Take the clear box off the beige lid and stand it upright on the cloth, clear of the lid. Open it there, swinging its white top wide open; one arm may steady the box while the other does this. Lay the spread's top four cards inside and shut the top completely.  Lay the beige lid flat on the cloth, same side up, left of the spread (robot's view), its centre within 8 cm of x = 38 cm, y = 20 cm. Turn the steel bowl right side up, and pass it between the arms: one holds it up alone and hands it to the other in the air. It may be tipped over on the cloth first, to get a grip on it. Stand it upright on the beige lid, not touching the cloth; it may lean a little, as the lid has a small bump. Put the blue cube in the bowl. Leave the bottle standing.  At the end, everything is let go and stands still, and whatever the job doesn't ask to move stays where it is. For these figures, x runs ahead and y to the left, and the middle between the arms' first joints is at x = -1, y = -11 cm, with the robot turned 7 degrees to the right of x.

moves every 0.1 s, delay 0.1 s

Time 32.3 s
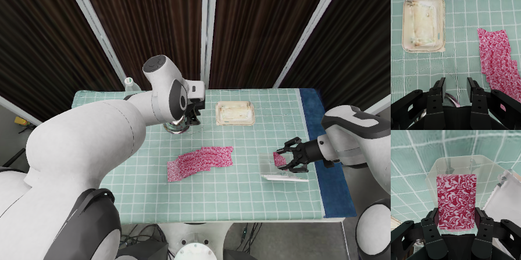C567 R581710304432573494495488401053e581579234 L501693342533594498496500400033e449574245

R502507502500499500490
R503509503
R503509502
R503509500
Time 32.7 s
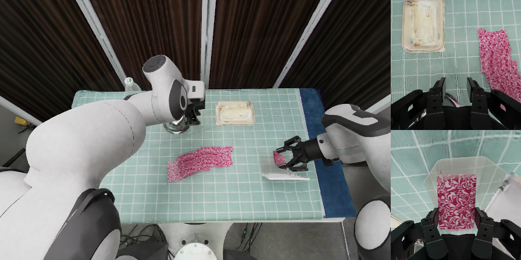C567 R581710305431572494496488401053e581580236 L501693342533594498496500400033e449574245

R503510499
R503510499500500499514
R503510499500500498510
R503510499500500498510
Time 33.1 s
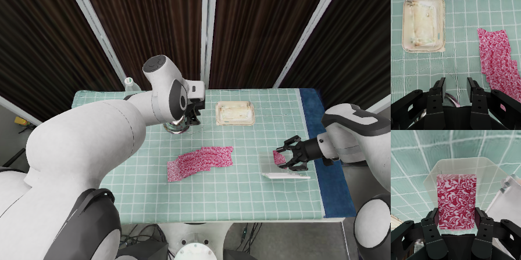C567 R581710306431572494496488401053e582581236 L501693342533594498496500400033e449574245

R502507497
R502504497
R502503497
R502503497
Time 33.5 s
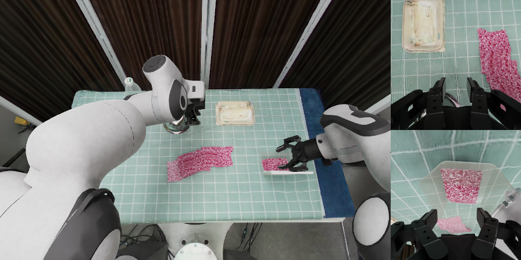C567 R581712306431573494496488401062e582581237 L501693342533594498496500400033e449574245

R502503497
R502503497
R502503498
R502502498
R502500498
R502498498
R501497498
R500496498
R500495498
R500493499
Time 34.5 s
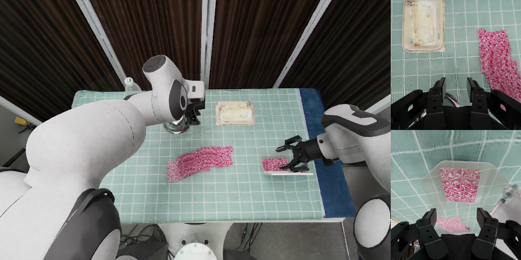C567 R582711305432573494496488401062e582580236 L501693342533594498496500400033e449574245

R500491500
R500484499
R500479499
R500472495502500494500
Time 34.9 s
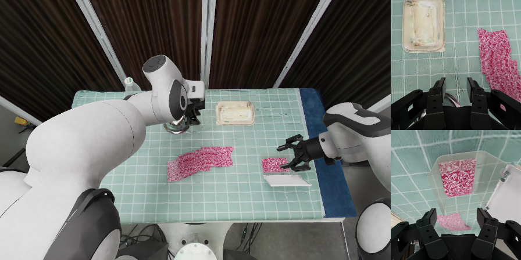C567 R582708306432573494496488401062e581579235 L501693342533594498496500400033e449574245

R499470492504499488500
R497469489504499485500
R496470490504500485500
R500473490504500485500
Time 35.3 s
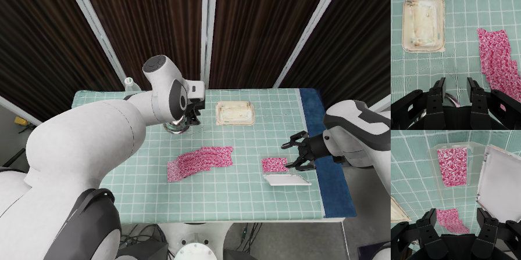C567 R582695303445583498496494400062e574569221 L501693342533594498496500400033e449574245

R500473489505500485500
R499483493503500491500
R499495497
R502505500
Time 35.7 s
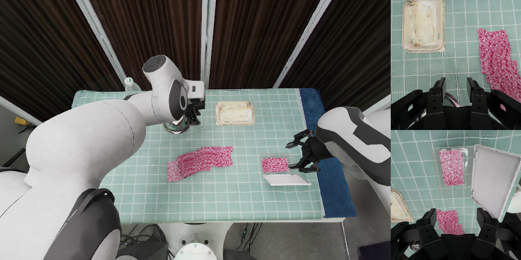C567 R581686300459591502495500400062e567563207 L501693342533594498496500400033e449574245

R502502502
R500497501
R499498500
R499498499
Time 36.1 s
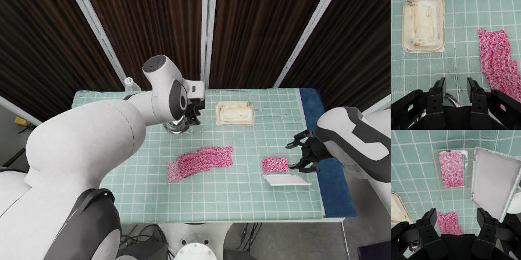C567 R582687300459591502495500400062e568563208 L501693342533594498496500400033e449574245

R499498499
R499498500
R499498500
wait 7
R501499485500499500489
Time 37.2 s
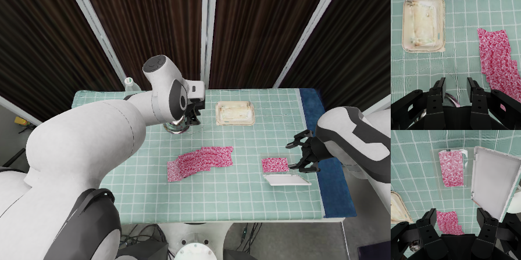C567 R582687300458591502495500400062e568563208 L501693342533594498496500400033e449574245

R502499470500499500489
R504498459500499500492
R504498474
R503502477500498500491
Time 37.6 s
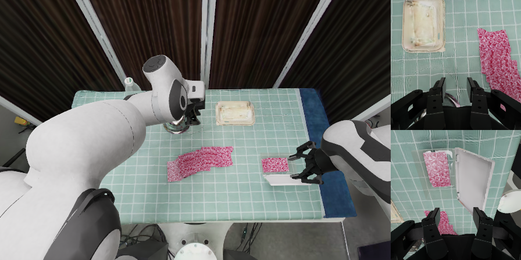C567 R582686289458591502496500400051e566561200 L501693342533594498496500400033e449574245

R503506472500498500491
R504507464500499499494
R503517481
R501530499
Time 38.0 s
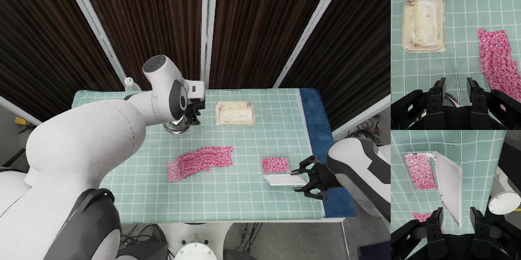C567 R583688278458591501497500400042e565560194 L501693342533594498496500400033e449574245

R501529506
R502510518500500500489
R502489530501500500489
R500489537500499501485
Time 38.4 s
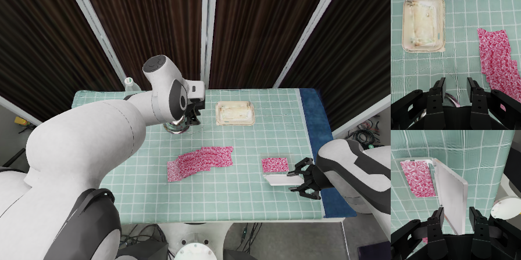C567 R583695282459591501498500400036e567562201 L501693342533594498496500400033e449574245

R501498534499499500493
R502505531
R501507529500500500506
R500514523500500501520
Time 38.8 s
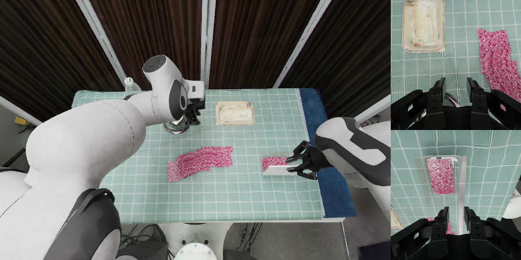C567 R584694296459591501498500400026e569564210 L501693342533594498496500400033e449574245

R501518520500500500519
R500522514500500500526
R499524511500500500517
R500523512500500500522
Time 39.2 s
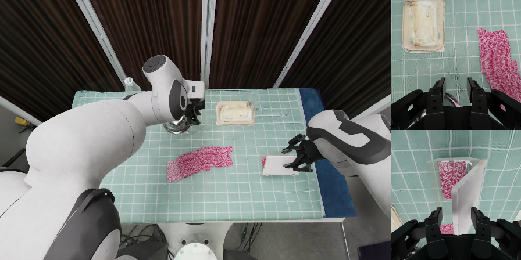C567 R583700302458591500498499400045e571567219 L501693342533594498496500400033e449574245

R501519515500500500517
R500500516501500500506
R501485514
R501470510500500500493
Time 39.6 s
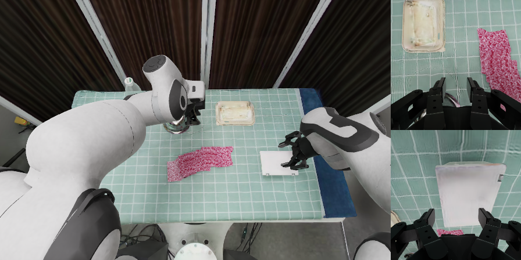C567 R583705308458591501498500400066e572571225 L501693342533594498496500400033e449574245

R502466506499499500494
R503481503
R502495500
R500506498
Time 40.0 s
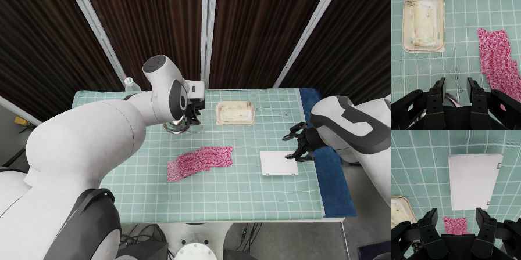C567 R583694311458591501498500400059e571568221 L501693342533594498496500400033e449574245

R501503500
hold
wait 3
L514504505500499502500
L527508511500497504500
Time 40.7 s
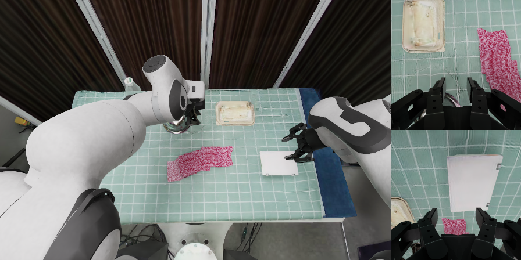C567 R583695311458591500498500400059e571569221 L501693342533594498496500400033e449574245

L535510514500496505500
L532510514500495505500
L527508514500495504500
L529508514500496504500
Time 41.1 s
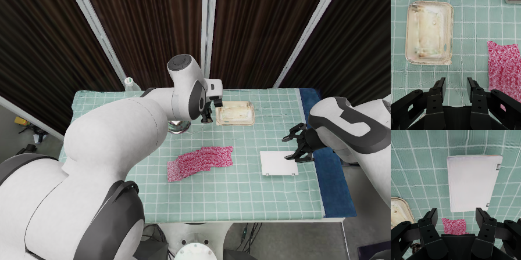C567 R583695311458591500498500400059e571569221 L515697347528596500502499400033e457580251

L531510514499496504500
L530509515499496505500
L529508514499496505500
L530508513500496505500
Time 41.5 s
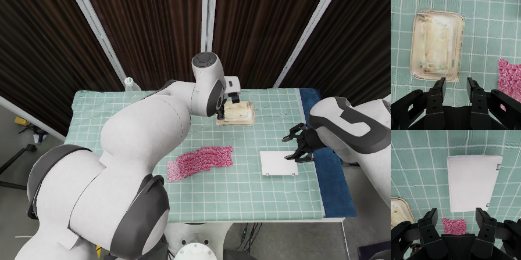C567 R583695311458591500499500400059e571569221 L526700351523597501508499400033e464587255

L530509514500495505500
L529509515500495504500
L529512514499496505500
L527513513499495505500
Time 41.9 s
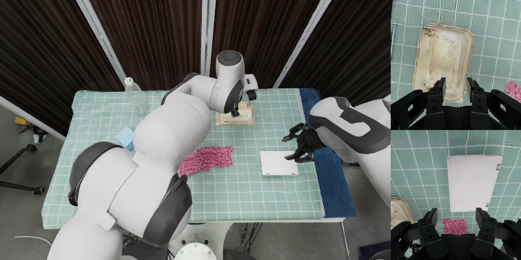C567 R583695311458591500499500400059e571569221 L540705357517599502515499401033e473599260

L526513512500495505500
L516507509500497503500
L506510506
L502512504
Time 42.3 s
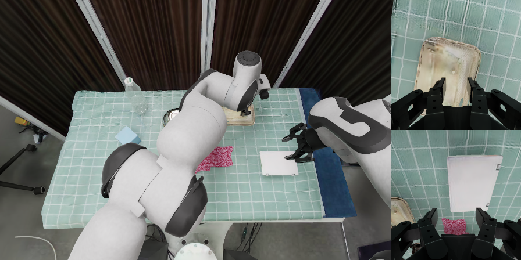C567 R583695311458591500499500400059e571569221 L549710360512599502520499402033e480611263

L504515503
L506512502
L504507502
L503506502
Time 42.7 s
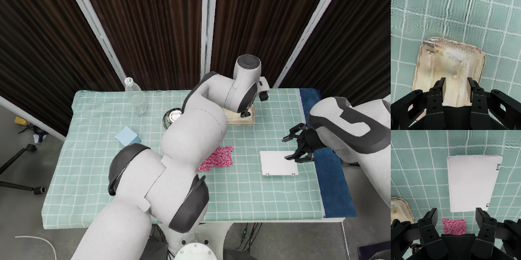C567 R583695311458591500499500400059e571569221 L550715361512599502520499402033e481616264

L503507502
L503507502
L503506501
L502505501
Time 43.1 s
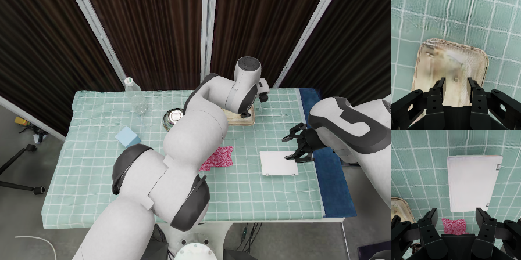C567 R583695311458591500499500400059e571569221 L551718362512599502520499402033e481618265

L501502501
hold
hold
hold
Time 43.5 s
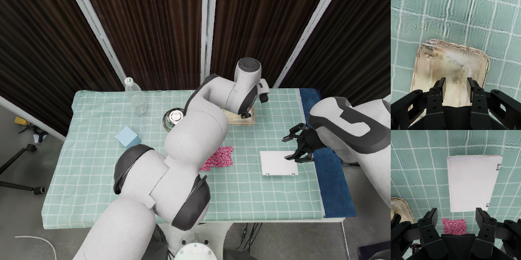C567 R583695311458591500499500400059e571569221 L552719362512599502520499402033e482620265

hold
L501502501501499500500
L502505502501498500500
L503506502
L502507501
L501506501
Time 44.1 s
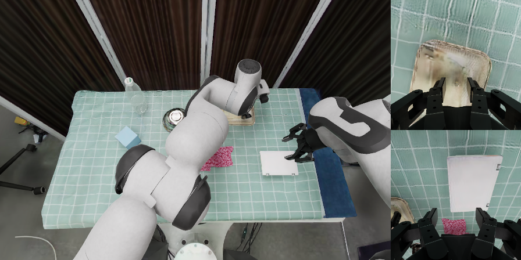C567 R583695311458591500499500400059e571569221 L552721362512599502522500402033e482621265

L500505500
L500504501
L500503501
L500503501
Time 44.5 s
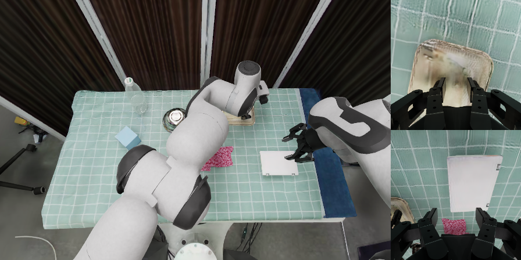C567 R583695311458591500499500400059e571569221 L552722362512599502522500402033e482622266

L500504501
L500503501
L500504501
L500505501
L500500500
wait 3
L500500500500500500482
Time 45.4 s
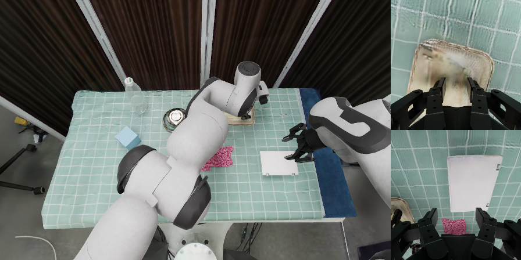C567 R583695311458591500499500400059e571569221 L552723362512599503522500403033e482622266

L500500500500499500482
L500500500499499500470
L499500500499500500480
L500500500500500500488
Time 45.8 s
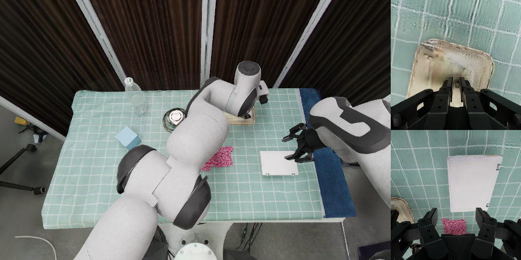C567 R583695311458591500499500400059e571569221 L552723362512599502523500403009e482622266

L500500501500500500493
L501501500500500500493
L500500500500500500493
hold
L500493500
L499485500
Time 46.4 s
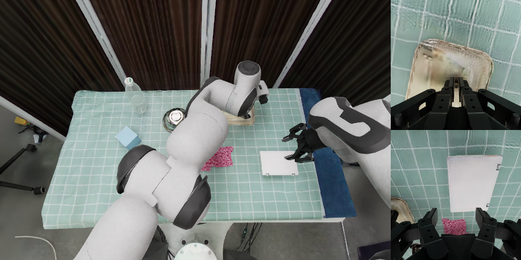C567 R583695311458591500499500400059e571569221 L552723362512599502523500403006e482621265

L492470496
L486460491
L476460486
L472466483
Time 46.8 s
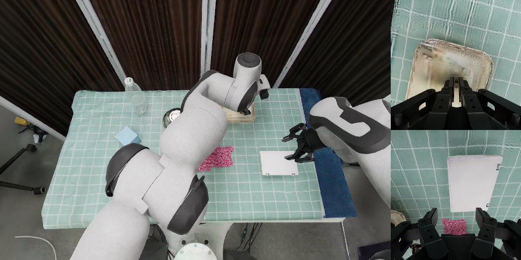C567 R583695311458591500499500400059e571569221 L549710360512599503523500403006e479611263

L468482481500502500493
L469492481
L470496481500503499493
L470498482500503499493
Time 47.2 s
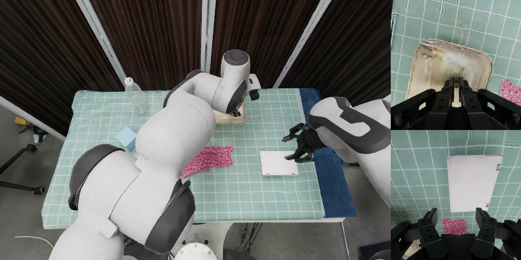C567 R583695311458591500499500400059e571569221 L536702353511599502521500402006e473594257

L469498481
L469500481500502499493
L483500488
L483499488
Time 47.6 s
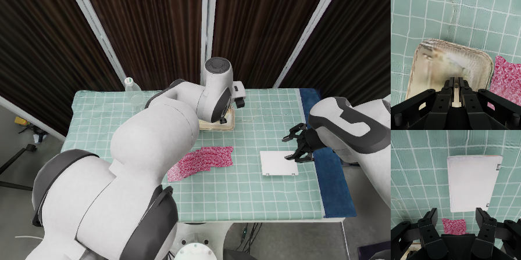C567 R583695311458591500499500400059e571569221 L523702346512599502518500402006e467585252

L478499486500502500493
L468500480
L479498489
L483499489500502499493
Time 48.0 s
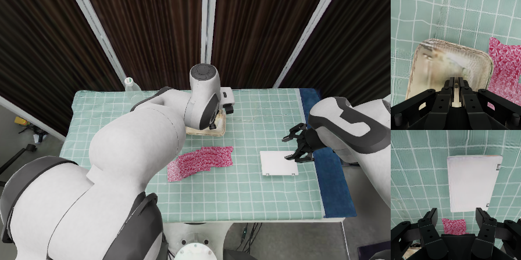C567 R583695311458591500499500400059e571569221 L515702341511599501516499401006e462580248

L479501486
L467500481500502499493
L479498489
L484499489
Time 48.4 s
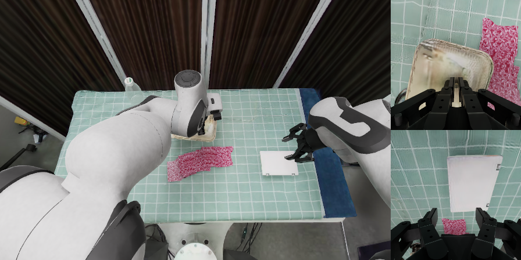C567 R583695311458591500499500400059e571569221 L503702335512599501514499401006e457575244

L481501486500502500493
L467500481
L478497489
L483498489500502499493
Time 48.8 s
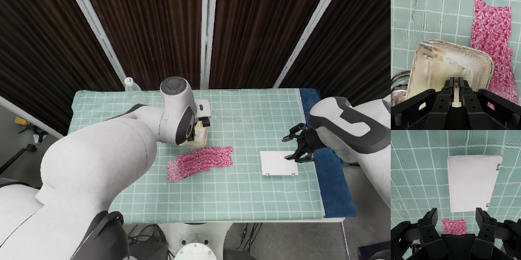C567 R583695311458591500499500400059e571569221 L495702330511599501512499401006e454572240

L480501486500503499493
L467501481
L478498489
L484498489500502499493
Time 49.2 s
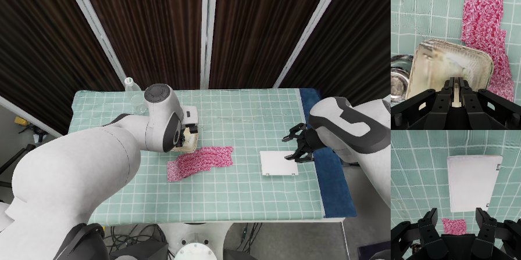C567 R583695311458591500499500400059e571569221 L484702323512599501510499400006e449568235

L480500487
L467500481500502500493
L478498489
L484498490
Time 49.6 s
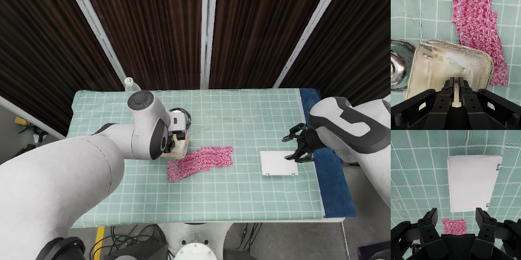C567 R583695311458591500499500400059e571569221 L474702318512599500507499400006e445566230

L479500488500502500493
L466500481
L478498488
L483499490501502499493
